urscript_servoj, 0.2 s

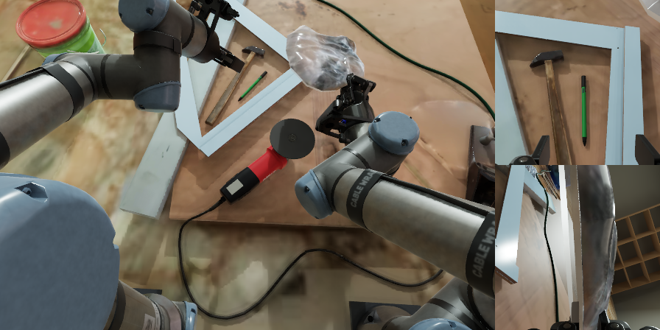R joints -52 -95 -131 -140 -55 113, 587 -212 181, 99 5 -9, 10 -34 94, 17. L joints -89 -100 -112 -28 70 30, 618 89 201, 47 -33 -82, -57 -82 0, 74. Camera 71 -3 752, 42 4 -91, 5 -100 -2
servoj([-0.9109, -1.6631, -2.2815, -2.4405, -0.9685, 1.9697]) # right
rq_move(207) # right
servoj([-1.5584, -1.7436, -1.9634, -0.4936, 1.2288, 0.5260]) # left
rq_move(39) # left

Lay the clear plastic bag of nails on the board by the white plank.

servoj([-0.9090, -1.6653, -2.2859, -2.4366, -0.9673, 1.9718]) # right
rq_move(255) # right
servoj([-1.5603, -1.7509, -1.9548, -0.5115, 1.2141, 0.5155]) # left
rq_move(38) # left
